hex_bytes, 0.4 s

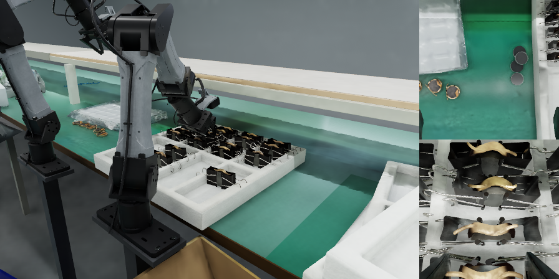R -10 326 945, 44 74 50, 75 0 -66, 56. L -338 77 1059, 34 87 35, 75 -2 -67, 98. Camera 400, 0 35 94, 100 0 0

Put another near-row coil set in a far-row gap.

80F86480378D82E8058BA800800800800800800000
